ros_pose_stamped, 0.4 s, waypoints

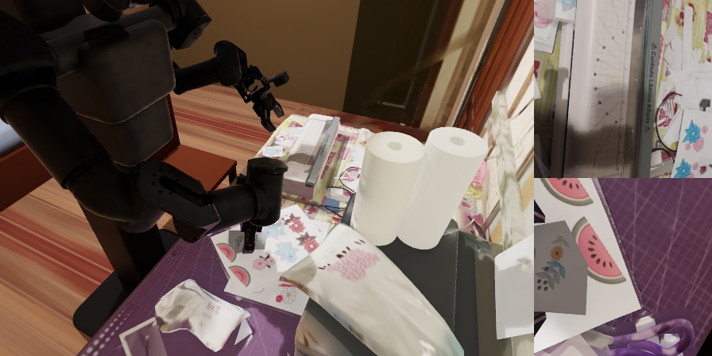R 289 -2 30, -15 -9 -98, -53 85 0, 78. L 189 452 122, 58 7 -81, 16 -99 3, 107. Camera 597 -502 754, -33 69 -65, 90 43 -1
right_pose: {position: {x: 0.2890, y: -0.0016, z: 0.0296}, orientation: {x: 0.276, y: -0.957, z: 0.025, w: 0.085}}
right_gripper: {position: 0.0778}
left_pose: {position: {x: 0.1886, y: 0.4518, z: 0.1223}, orientation: {x: -0.948, y: -0.079, z: -0.307, w: 0.012}}
left_gripper: {position: 0.1066}

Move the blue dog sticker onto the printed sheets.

right_pose: {position: {x: 0.2961, y: -0.0052, z: 0.0110}, orientation: {x: 0.277, y: -0.957, z: 0.024, w: 0.086}}
right_gripper: {position: 0.0888}
left_pose: {position: {x: 0.1575, y: 0.4540, z: 0.0555}, orientation: {x: -0.952, y: -0.200, z: -0.228, w: 0.047}}
